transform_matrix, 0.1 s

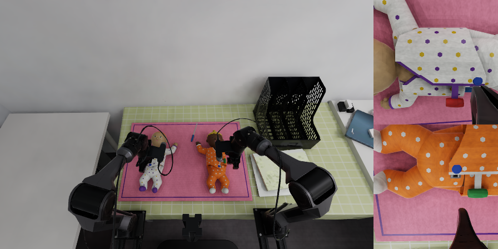R 249 -143 109, 2 10 -99, 100 -3 1, 37. L 246 224 103, 3 0 -100, -99 15 -3, 0. Camera -85 37 934, 53 1 -85, -2 -100 -2
right matrix: 0.028 0.999 0.016 0.249 0.995 -0.030 0.099 -0.143 0.100 0.013 -0.995 0.109; gripper: 0.037
left matrix: -0.150 -0.988 0.032 0.246 -0.989 0.150 0.001 0.224 -0.006 -0.032 -0.999 0.103; gripper: 0.000

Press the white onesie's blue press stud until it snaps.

right matrix: 0.028 0.999 0.016 0.249 0.995 -0.029 0.099 -0.143 0.099 0.014 -0.995 0.109
left matrix: -0.145 -0.989 0.032 0.244 -0.989 0.145 0.003 0.224 -0.008 -0.032 -0.999 0.106
